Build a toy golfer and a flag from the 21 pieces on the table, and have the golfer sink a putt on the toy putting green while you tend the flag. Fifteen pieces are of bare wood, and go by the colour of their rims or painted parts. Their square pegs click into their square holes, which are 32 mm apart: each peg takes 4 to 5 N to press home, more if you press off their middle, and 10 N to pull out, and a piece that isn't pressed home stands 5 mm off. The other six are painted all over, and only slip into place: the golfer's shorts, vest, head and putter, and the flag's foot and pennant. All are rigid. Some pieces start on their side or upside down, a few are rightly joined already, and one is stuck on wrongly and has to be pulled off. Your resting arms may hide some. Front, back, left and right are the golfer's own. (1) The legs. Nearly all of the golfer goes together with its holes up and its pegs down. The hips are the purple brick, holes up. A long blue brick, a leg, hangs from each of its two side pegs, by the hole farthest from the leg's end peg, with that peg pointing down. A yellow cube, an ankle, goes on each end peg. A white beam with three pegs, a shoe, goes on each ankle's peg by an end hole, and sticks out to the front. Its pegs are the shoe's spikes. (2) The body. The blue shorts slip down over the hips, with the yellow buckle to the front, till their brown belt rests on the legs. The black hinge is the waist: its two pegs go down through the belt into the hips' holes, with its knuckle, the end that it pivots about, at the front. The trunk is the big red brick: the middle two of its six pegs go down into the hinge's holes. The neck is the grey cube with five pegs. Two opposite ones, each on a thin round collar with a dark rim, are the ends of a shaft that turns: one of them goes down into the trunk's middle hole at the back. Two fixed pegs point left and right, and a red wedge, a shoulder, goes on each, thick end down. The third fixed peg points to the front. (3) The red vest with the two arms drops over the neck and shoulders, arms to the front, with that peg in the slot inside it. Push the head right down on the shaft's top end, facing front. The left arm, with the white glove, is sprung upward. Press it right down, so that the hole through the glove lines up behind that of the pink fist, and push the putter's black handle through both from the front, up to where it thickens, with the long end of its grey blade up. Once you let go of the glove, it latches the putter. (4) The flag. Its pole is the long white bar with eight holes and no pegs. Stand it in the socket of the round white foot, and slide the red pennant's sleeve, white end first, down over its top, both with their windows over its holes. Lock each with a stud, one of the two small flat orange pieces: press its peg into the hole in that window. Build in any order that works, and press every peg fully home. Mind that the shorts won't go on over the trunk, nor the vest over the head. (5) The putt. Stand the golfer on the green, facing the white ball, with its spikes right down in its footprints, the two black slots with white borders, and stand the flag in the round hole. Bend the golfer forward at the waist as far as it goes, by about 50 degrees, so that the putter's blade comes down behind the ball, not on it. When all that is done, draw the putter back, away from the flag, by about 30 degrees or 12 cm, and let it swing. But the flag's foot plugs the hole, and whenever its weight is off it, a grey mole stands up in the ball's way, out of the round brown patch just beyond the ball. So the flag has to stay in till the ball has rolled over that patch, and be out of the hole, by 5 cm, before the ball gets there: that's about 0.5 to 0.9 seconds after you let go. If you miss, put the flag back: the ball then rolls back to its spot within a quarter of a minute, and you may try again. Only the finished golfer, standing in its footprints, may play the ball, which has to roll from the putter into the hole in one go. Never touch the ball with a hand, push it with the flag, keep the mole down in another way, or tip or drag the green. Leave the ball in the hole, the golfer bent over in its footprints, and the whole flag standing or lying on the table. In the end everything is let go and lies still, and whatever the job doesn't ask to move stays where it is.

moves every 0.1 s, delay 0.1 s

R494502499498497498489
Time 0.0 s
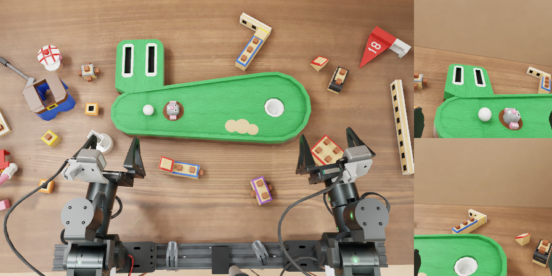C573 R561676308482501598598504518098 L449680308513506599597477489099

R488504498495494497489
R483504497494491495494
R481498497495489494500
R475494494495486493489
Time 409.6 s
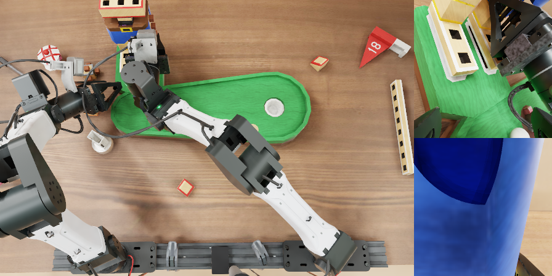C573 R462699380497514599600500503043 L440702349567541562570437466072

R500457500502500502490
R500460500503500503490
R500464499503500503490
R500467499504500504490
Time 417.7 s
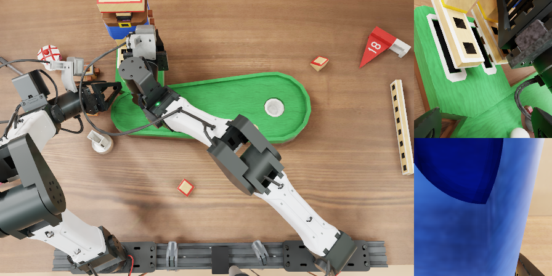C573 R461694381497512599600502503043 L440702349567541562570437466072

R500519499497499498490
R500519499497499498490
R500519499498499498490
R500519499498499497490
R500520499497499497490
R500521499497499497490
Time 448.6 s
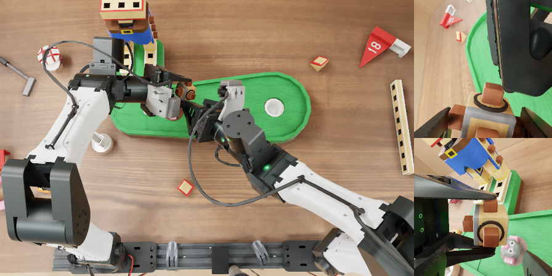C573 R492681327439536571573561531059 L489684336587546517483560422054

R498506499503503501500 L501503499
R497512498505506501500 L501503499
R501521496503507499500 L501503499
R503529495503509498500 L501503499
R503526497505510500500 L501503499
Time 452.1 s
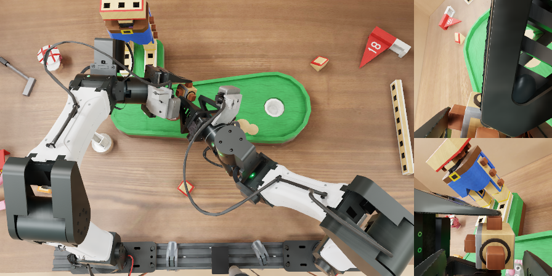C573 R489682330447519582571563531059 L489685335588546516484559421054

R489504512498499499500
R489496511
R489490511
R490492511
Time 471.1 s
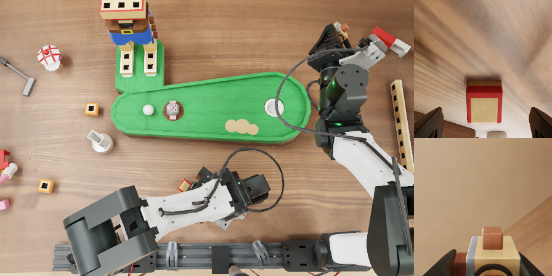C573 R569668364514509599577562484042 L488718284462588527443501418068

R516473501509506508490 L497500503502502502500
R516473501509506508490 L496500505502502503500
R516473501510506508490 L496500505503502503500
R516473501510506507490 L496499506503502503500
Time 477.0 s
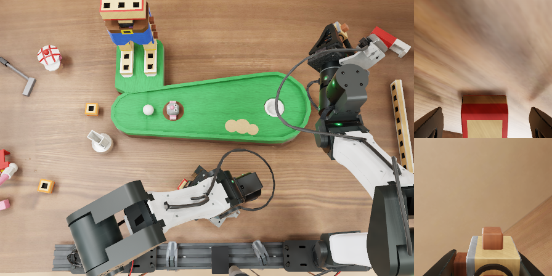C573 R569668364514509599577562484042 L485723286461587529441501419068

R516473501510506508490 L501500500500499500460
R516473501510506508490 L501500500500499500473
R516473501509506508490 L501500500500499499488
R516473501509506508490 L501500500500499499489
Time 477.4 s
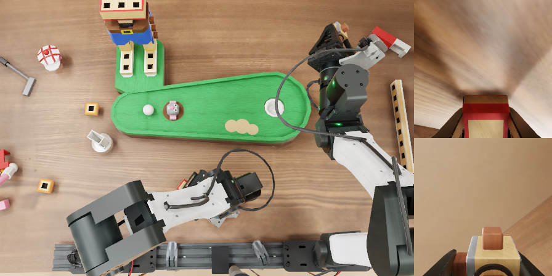C573 R569668364514509599577562484042 L485723286460587529441500419031

R516473501509507508490 L501500500500499499489
R516473501509506507490
R510469500512503506490 L505486502501499497490
R504466499514500505490 L509471503502498495490
R503467499514500505490 L512469504503498493490
R499473497512498503490 L510470502503494490490
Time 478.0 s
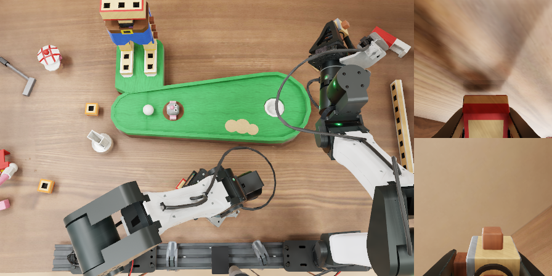C573 R568665364512504599577563488042 L485718287460587529441500419031

R495477495511497502490 L503473498502490491490
R490480494511494501490 L498473495501484490490
R487481494510493501490 L499472495502480487490
R487481494510493501490 L498473494503477485490
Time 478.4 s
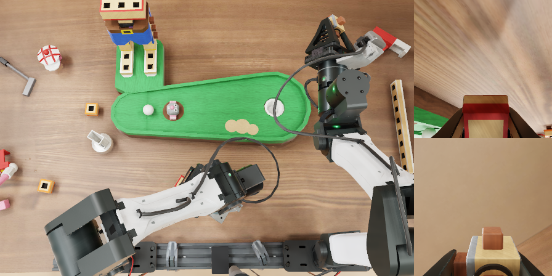C573 R563661364504495600580560500042 L484708286462589526451505413031

R486482494510492500490 L498474493503475485490
R486483494510492500490 L497474492503474485490
R486485495509492500490 L497475492503473485490
R485486495508492500490 L498477493503473485490
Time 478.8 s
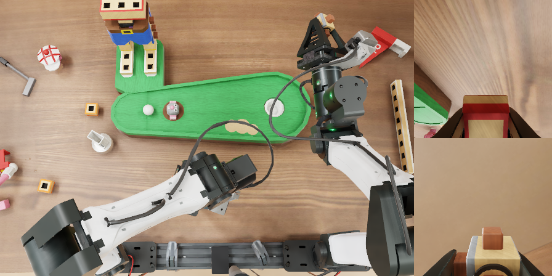C573 R556658362492487599582555514042 L481700285467592520474512404031

R486485495508492500490 L499479494502472486490
R486484495509492501490 L502483497502472486490
R486483495509492501490 L505486500502472486490
R485483495509491501490 L507488502501472487490
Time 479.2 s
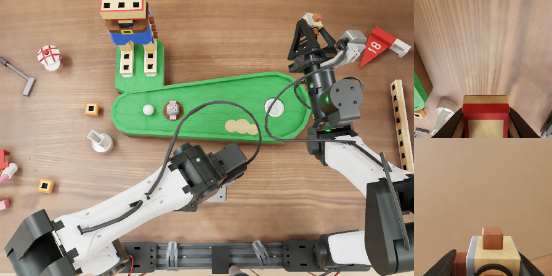C573 R548656361480482596583549527042 L480694284473595514502516401031

R486480495510491501490 L507488503501473488490
R486477496510491501490 L508489504501473488490
R485474497510491500490 L508490505500473488490
R485473497511491501490 L507490505500472488490
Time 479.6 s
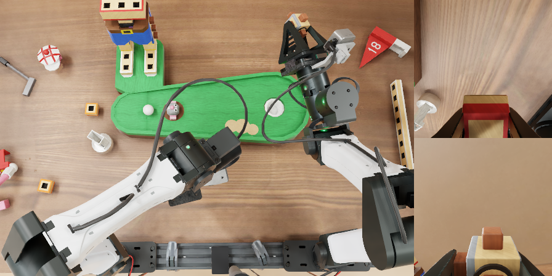C573 R541655359467478592581543539042 L481691287479597510530516406031

R485471497512491501490 L507490505500472489490
R485472497511491501490 L507490505499473489490
R485472497511491501490 L507489506499473489490
R485471496511491501490 L507489506499473489490
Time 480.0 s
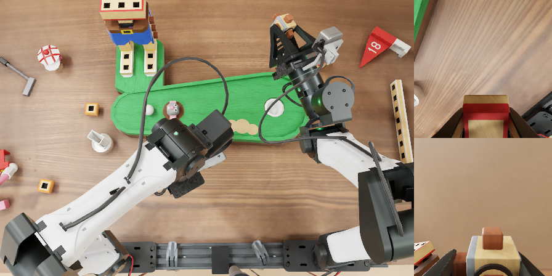C573 R534653358456474586578535551042 L481688290487599506556512418031

R486471497511491501490 L507489506498473489490
R493473498509494503490 L507493503498480492490
R494474499509495503490 L507493503498481493490
R495475499508496503490 L506494503498483493490
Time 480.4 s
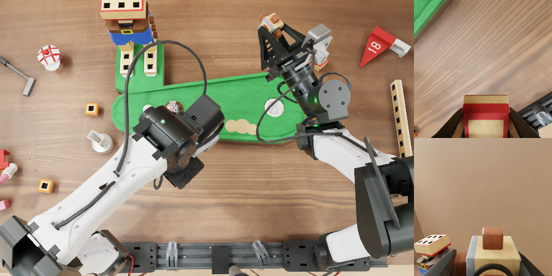C573 R528652357446472580574529560042 L482685292493600504573507432031

R494475500508496504490 L505493505498483493490
R499475501507497505490 L505495503498487495490
R501476501506498505490 L506496502498489495490
R501477501506498505490 L505496502498489495490
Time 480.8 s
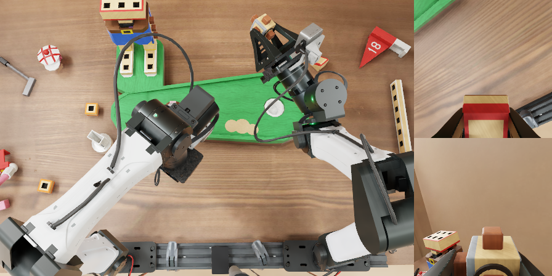C573 R525652356441472576572525565042 L482683293498600503582503443031

R500477501507498505490 L504495503498488495490
R499477501507497505490 L505494504498488495490
R500478502506497505490 L505495503498489495490
R503477502505499505490 L505497502498492496490
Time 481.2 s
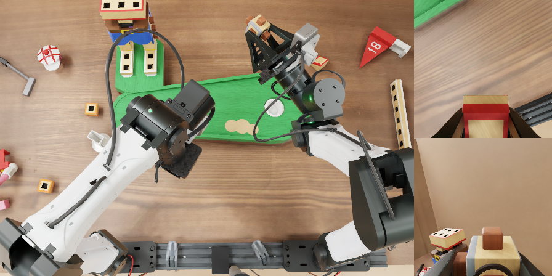C573 R522652355437471572569522569042 L482682295501600502588500452031

R505476503505500506490 L504499500499495497490
R507476503505501507490 L505499499499497498490
R508476504504502507490 L504499499499498498490
R508477504504502507490 L504499499
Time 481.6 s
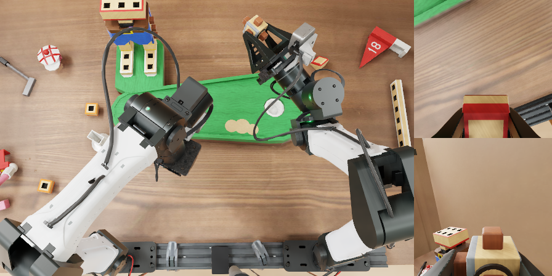C573 R521651355436470570568520571042 L482682295502600502589499455031

R508477504503502507490 L504499500
R509477504503502507490 L504499500
R509477504503502507490 L504499500
R509477504503502507490 L504499500
R509477504503502507490 L504499500
R509477504503502507490 L503500500
R509477504503502507490 L502500500
R509481503503502507490
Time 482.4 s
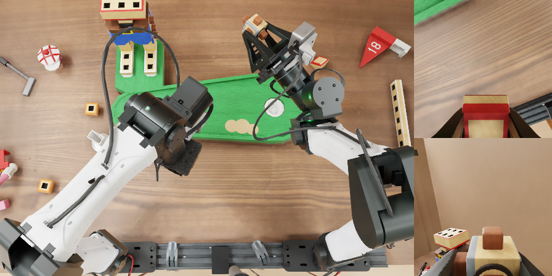C573 R521650355435469570568520571042 L483681295503600501590497456031

R508486502502502506490
R506491503500502504490
R506494503500502503490
R506494503500502503490
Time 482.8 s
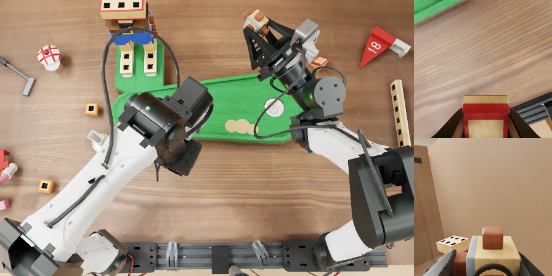C573 R521647355436466569566520572042 L483681294504600501590497456031

R506495503500502503490
R506495503500503503490
R506495503500503502490
R506495503500503502490
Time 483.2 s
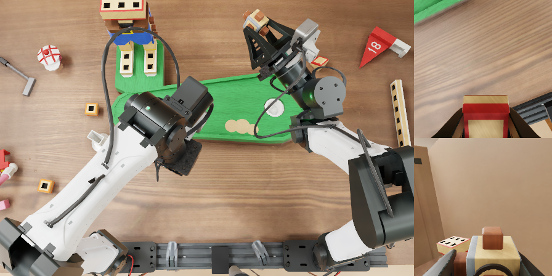C573 R521647355436466569566521572042 L483681295504600501590497456031

R506495503500502502490
R506495503500502502490
R506495503500502502490
R505495502500502502490
R498497501502499500490 L500496503499492498490
R490500499504496499490 L500492507499484495490
R484504498506493497490 L500488510498478493490
R480511497505491495490 L500487509498476492490
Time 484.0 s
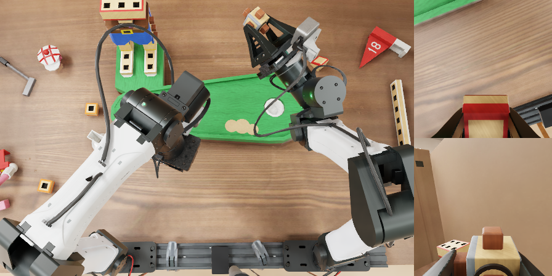C573 R520646356435463567565518574042 L483679297507600501594493468031

R475515495505489493490 L500487509497475491490
R474514493506488493490 L500487508496475491490
R474514492507488493490 L499486508496475491490
R474515492507488493490 L500486508496475491490
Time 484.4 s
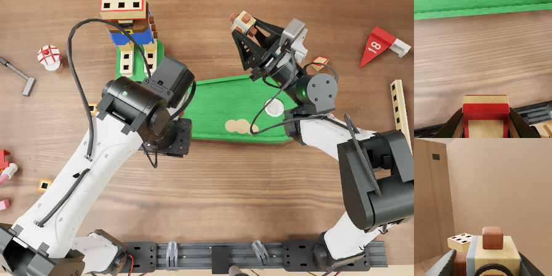C573 R514649355427463558558512580042 L482675301515599503598485490031

R474515492507488492490 L499486508495474490490
R475515492507489492490 L499486508495474490490
R475515491508489493490 L499485509495475490490
R475515491508489493490 L499484508495475490490
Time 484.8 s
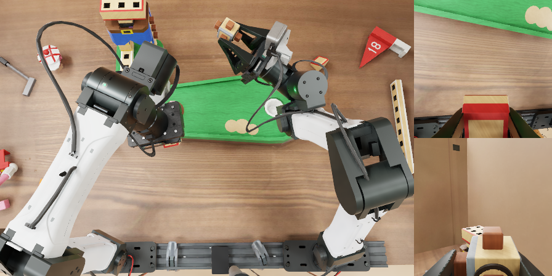C573 R507652353419465547549503587042 L481670304524597505595476518031

R475517492507488493490 L498484508494475490490
R476516492507488493490 L497483508494475489490
R476516492507489493490 L496483508494475489490
R475516491507489493490 L496482508494476488490
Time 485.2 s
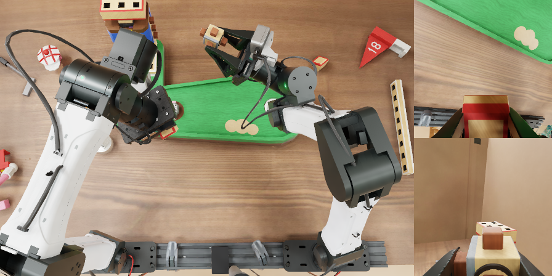C573 R500656352412467535539494592042 L479664308532594508584468543031

R475517492507489493490 L496482508494476488490
R476519492506488493490 L496481508494476488490
R476520493506489493490 L497482508493477488490
R476521493505489493490 L497483509493477487490
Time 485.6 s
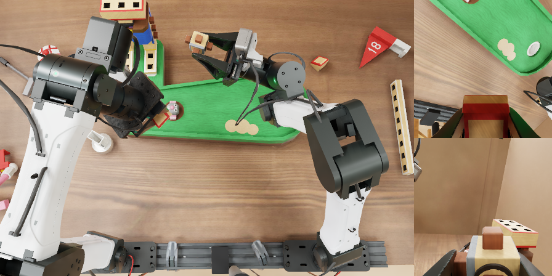C573 R493659350407470522528485595042 L477658311540591514566461564031

R476520492506489493490 L498486515493477487490
R477520492506489493490 L499488521494477486490
R477519492506489493490 L502493529494477486490
R478519492506489493490 L503497532493477485490
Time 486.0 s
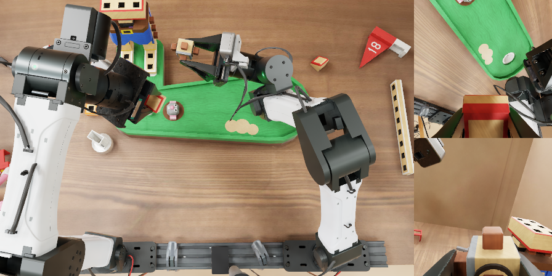C573 R485663349403475508514476596042 L475653319547585522539457581031

R478518492506489493490 L503500534491477485490
R480517492506490494490 L502501532491479485490
R486514493504493496490 L502500522493485488490
R489513493503495497490 L501499518493487489490
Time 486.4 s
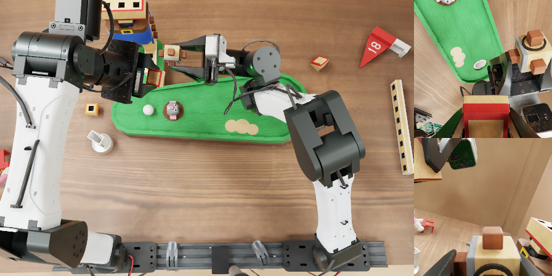C573 R479666347402480497503469595042 L475654330553581527515460591031

R491512495502496497490 L501498518495488490490
R491511496501496497490 L501499519496489491490
R492511496501496497490 L501500515495490492490
R494510497500497498490 L502499509497494494490
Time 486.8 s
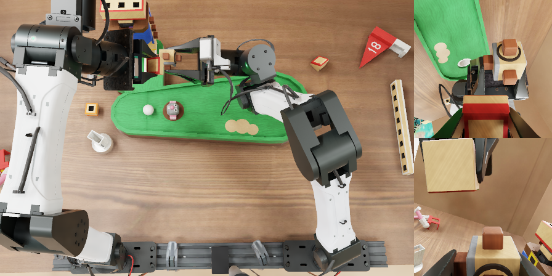C573 R477666345402482493499467594042 L474654336555578530500464593031

R494508496500498498490 L502498504498497496490
R493506495500498498490 L503498501
R493503494 L502499501
R494501494501498499490 L502500500
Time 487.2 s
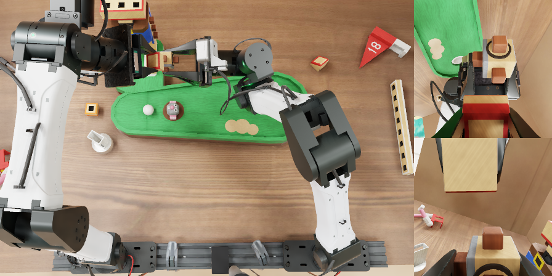C573 R475668344402484491497467594042 L474654337556577530497466594031

R495500493
R495499492500498499490
R495499492
R497498493
